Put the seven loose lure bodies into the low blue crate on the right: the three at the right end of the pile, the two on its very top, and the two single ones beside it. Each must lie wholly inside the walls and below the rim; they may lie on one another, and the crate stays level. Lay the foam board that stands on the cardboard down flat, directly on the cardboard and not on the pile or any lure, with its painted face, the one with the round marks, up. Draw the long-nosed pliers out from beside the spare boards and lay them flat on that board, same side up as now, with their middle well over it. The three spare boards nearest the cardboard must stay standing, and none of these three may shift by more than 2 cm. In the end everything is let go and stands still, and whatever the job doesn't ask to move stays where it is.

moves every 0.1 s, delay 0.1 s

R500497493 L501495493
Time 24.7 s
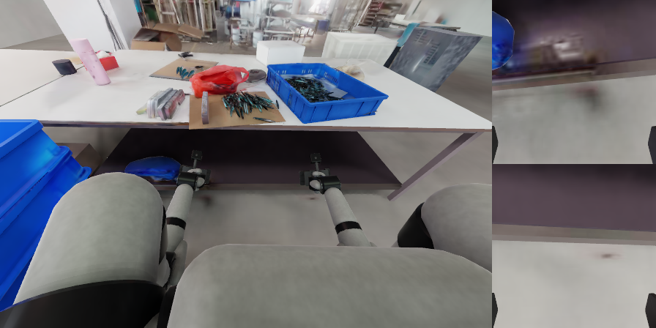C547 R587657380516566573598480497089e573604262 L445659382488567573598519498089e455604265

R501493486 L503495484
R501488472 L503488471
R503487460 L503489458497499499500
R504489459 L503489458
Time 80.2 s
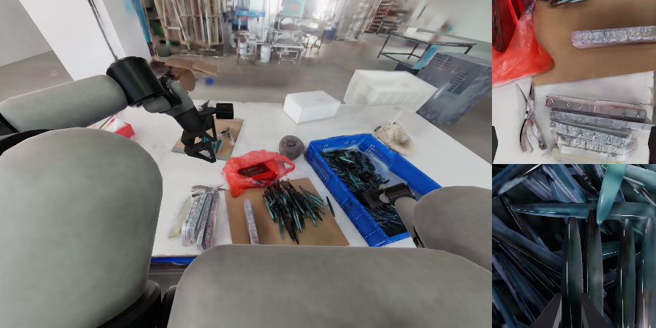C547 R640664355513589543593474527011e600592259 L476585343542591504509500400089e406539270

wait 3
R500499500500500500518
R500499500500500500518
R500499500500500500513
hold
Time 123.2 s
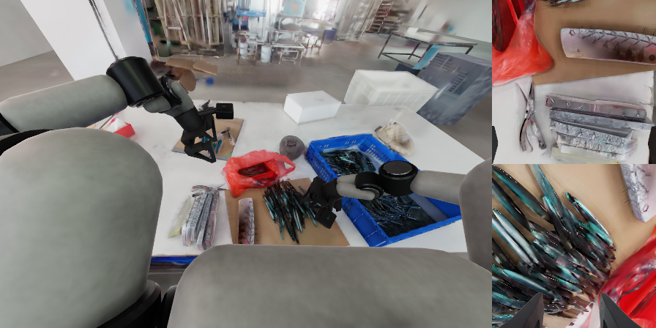C547 R552627325461591517418458539033e617534260 L476585343542591504509500400089e406539270

hold
L497509504500500500460
L494518508500500500460
L488537516500501500462
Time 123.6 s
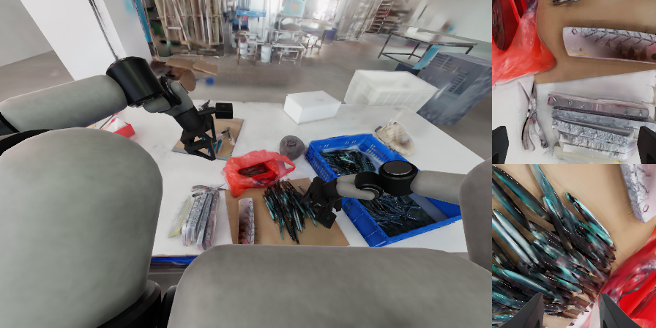C547 R552627325461591517418458539033e617534260 L475586345541591505509501400066e407540270

L487553519499501499482
L485561520e507530508
L487559520e509531509
L486556524
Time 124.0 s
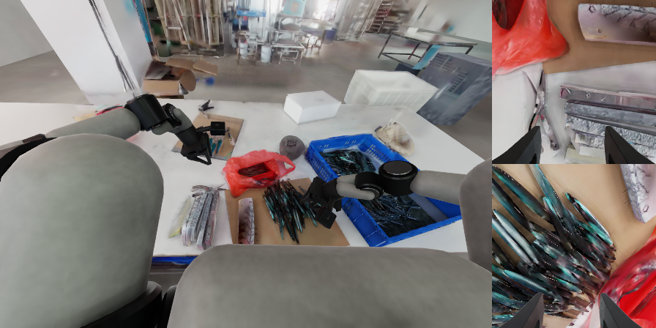C547 R552627325461591517418458539033e617534260 L468607353541591504509500400037e408550272

L486555525
L489560520
L489563519498501498500
L493562516
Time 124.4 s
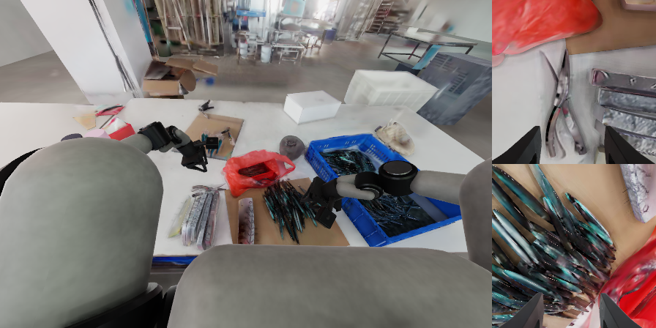C547 R552627325461591517418458539033e617534260 L460629364541591506509502400037e414563276

L497560512
L504552505
L506545501
L506530501
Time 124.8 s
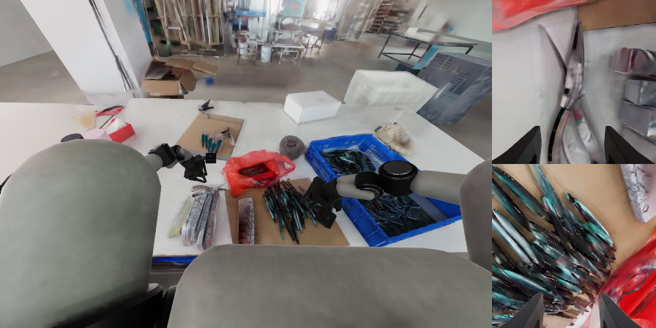C547 R552627325461591517418458539033e617534260 L457652368541591504509500400037e422575281

L505520501
L503508501
L502501502
L501498502
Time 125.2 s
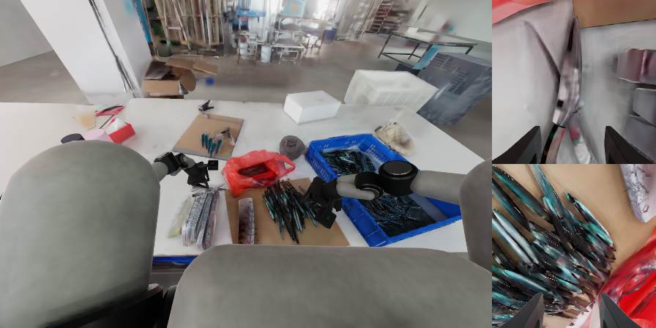C547 R552627325461591517418458539033e617534260 L458659367542591503508499400037e426579282

L501498502
L501499502
L500499502
L501499501
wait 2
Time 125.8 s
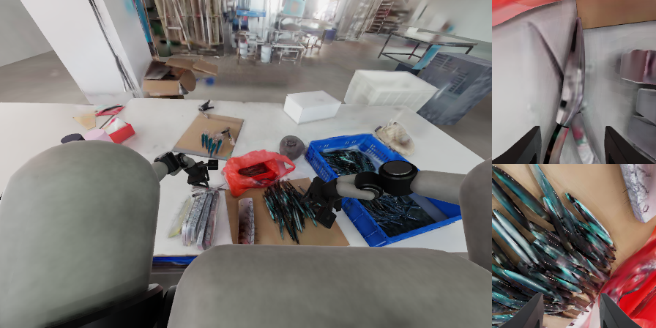C547 R552627325461591517418458539033e617534260 L458659368542591504508500400037e426579282

hold
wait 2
L502501501
L503504501
L505504501
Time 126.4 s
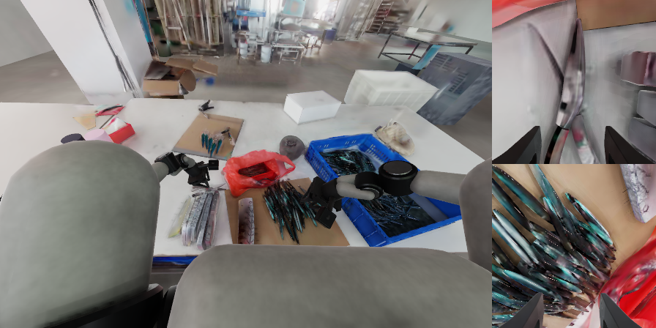C547 R552627325461591517418458539033e617534260 L459660368542591504508500400037e427579282

L503504501
L504505501
L503504501
L504504501
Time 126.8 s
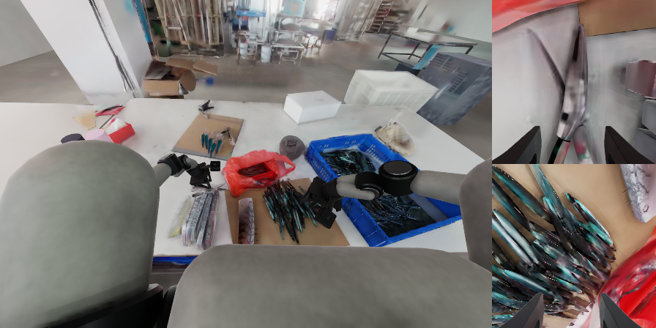C547 R552627325461591517418458539033e617534260 L460662368542591504508500400037e428581283

L503504501500500501500
L503504501
L502505500
L501506500
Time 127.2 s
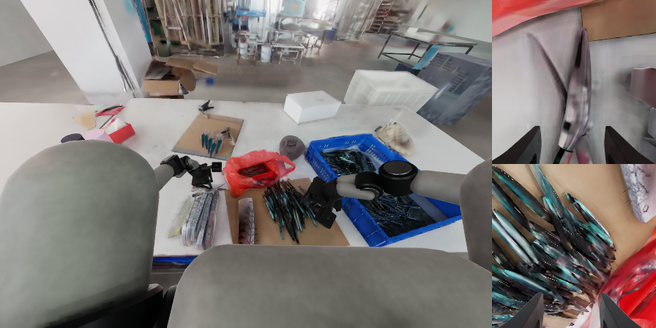C547 R552627325461591517418458539033e617534260 L461664369542591504508501400037e430582283

L501505500
L502505500
L501505500
L501504500
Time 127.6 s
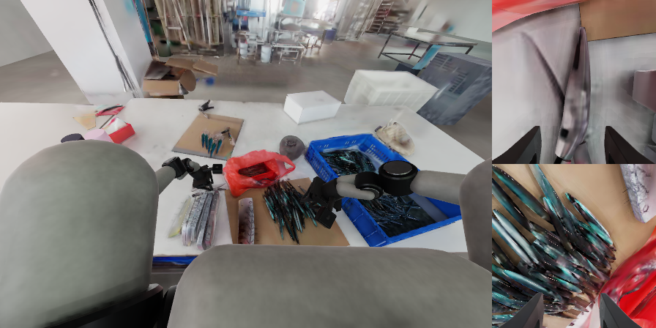C547 R552627325461591517418458539033e617534260 L462666369542591504508500400037e431582284

L500502501
L500502501
L499502501
L499502501
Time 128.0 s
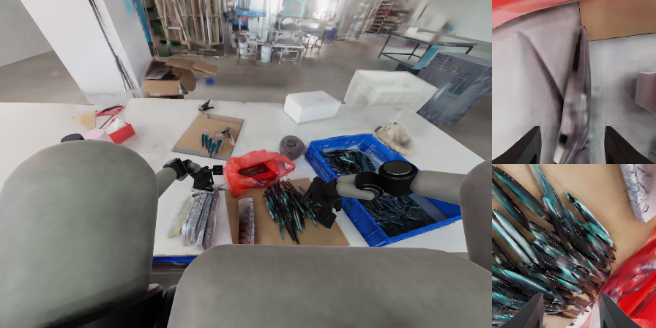C547 R552627325461591517418458539033e617534260 L462668369542591504508500400037e432583285

L499502501
L499502501
L500501501
L500501501
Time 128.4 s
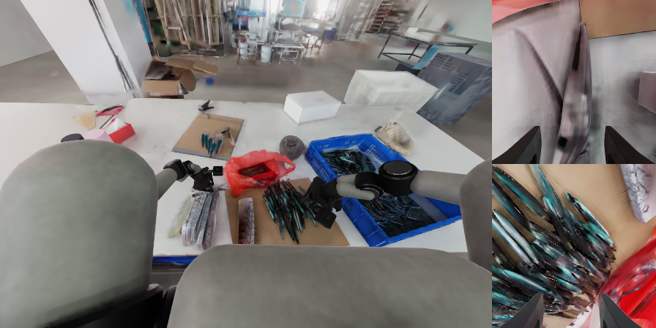C547 R552627325461591517418458539033e617534260 L462670369542591504508500400037e433584285

L499501501
L499501501
L499501501
L500501501
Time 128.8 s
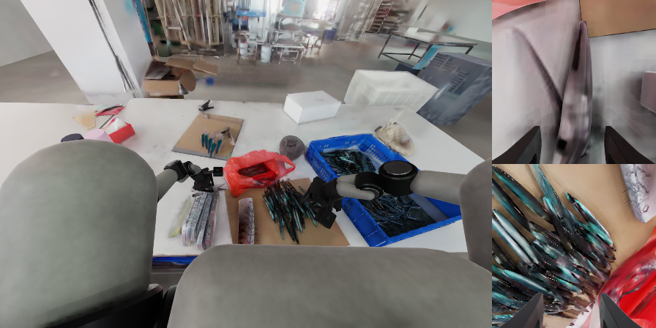C547 R552627325462591517418458539033e617534260 L462671369542591504508500400037e434584285

hold
hold
hold
hold
L499499500500500500472
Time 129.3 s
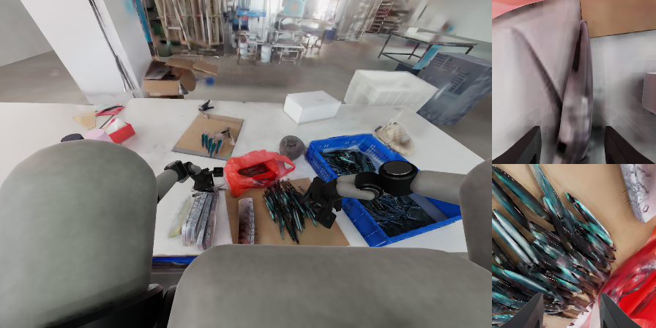C547 R552627325462591517418458539033e617534260 L462671369542591504508500400037e434584286

L499498500500500500472
L499498500500500500483
L499499500500500500491
L500499500499500500491
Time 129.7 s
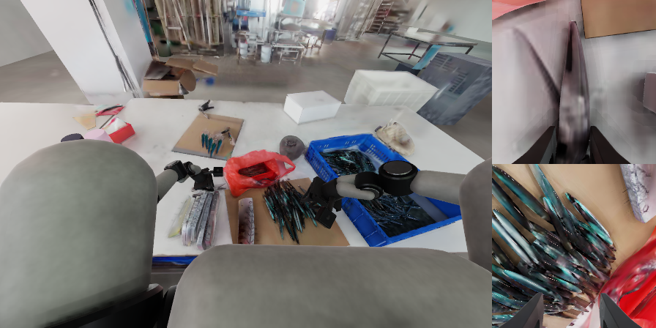C547 R552627325462591517418458539033e617534260 L462671369542591504508501400020e434584286

L500499500500500500491
hold
hold
L495494499
L491490499
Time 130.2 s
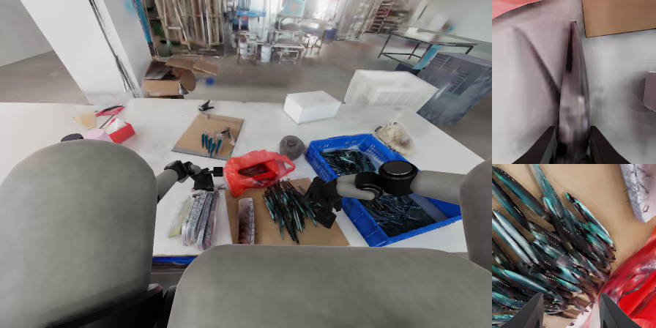C547 R552627325462591517418458539033e617534260 L462671369542591504508501400020e434584285

L486475499
L485463499
L492445500
L501436499
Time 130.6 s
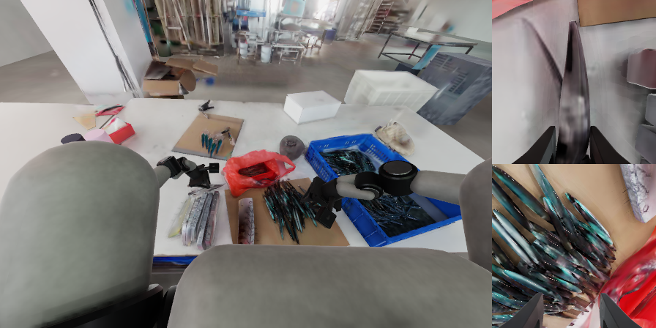C547 R552627325462591517418458539033e617534260 L458661368542591504509501400020e428580282

L518449486500509501490
L528467474499517501490
L540487458498524500490
L547497451498528500490
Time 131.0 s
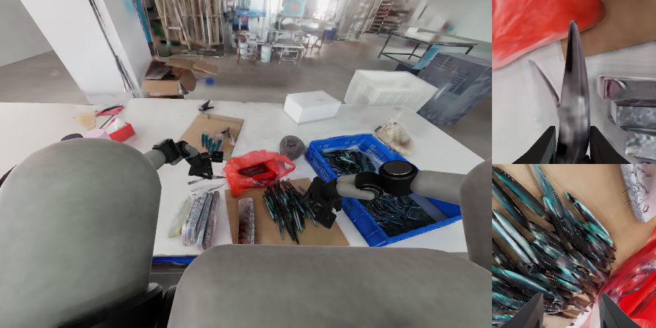C547 R552627325462591517418458539033e617534260 L466643363541591499493502400020e420572279

L544499455499530500490
L537499461500530500490
L531499469500531500490
L531498473500533500490
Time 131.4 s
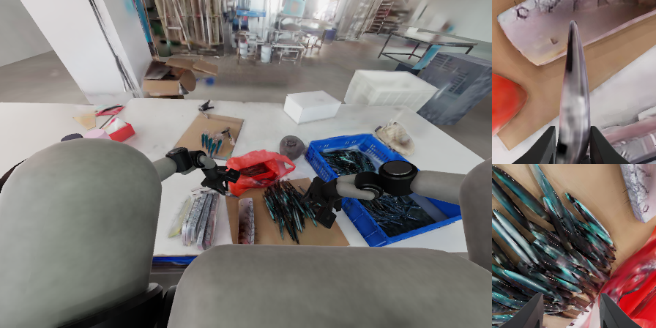C547 R552627325462591517418458539033e617534260 L482644344537591480454499411020e420571279

L531499476501534500490
L527502476501535500490
L525504477500536500490e521496524
L524504479500536500490e524492527
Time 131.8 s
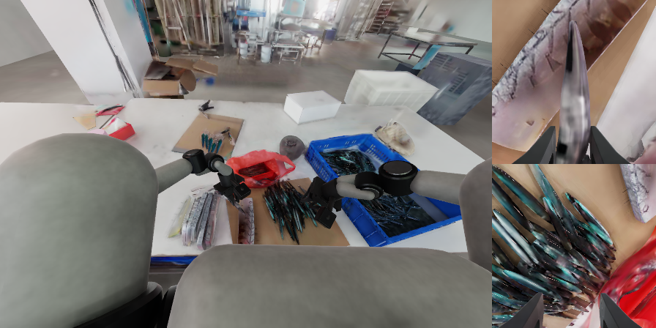C547 R552627325462591517418458539033e617534260 L493646333524591465418500443020e426574284

L521502484501536500490
L519502488502536499490
L518508487501536499490e536497526
L516514486500536500490e540494527
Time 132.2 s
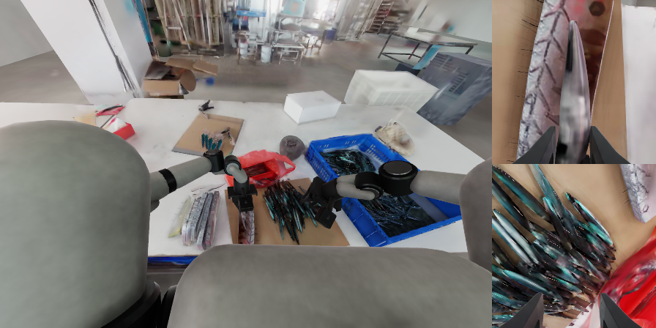C547 R552627325462591517418458539033e617534260 L500649325504591458400500490020e436574293

L512515495501522500490
L512515501501508499490
L506522500
L502527498e517501505
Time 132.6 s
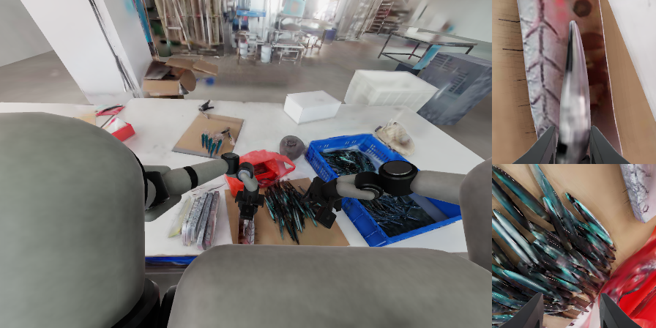C547 R552627325462591517418458539033e617534260 L503656324492591460401499517020e447574299

L503520496e514495507
L504509499
L504501503
L502500501
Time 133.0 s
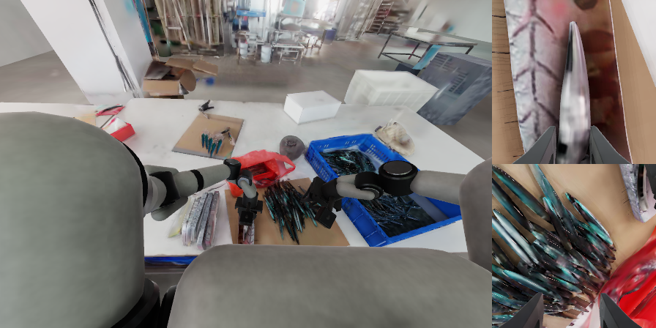C547 R552627325462591517418458539033e617534260 L503664322492590458401499517020e452575300

L501499501
hold
L501499501
hold
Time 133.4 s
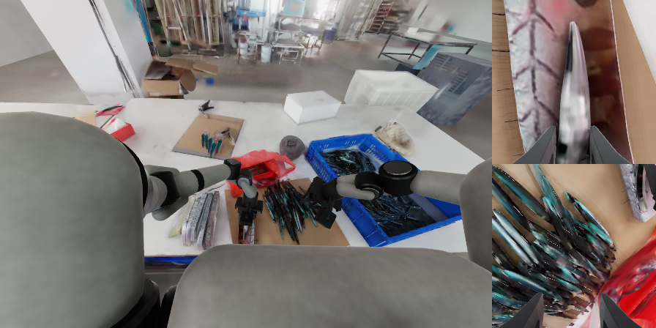C547 R552627325462591517418458539033e617534260 L503664322492591458401499517020e452575300

hold
hold
L501499500500500500523
L501499500500500500523
L500499500500500500517
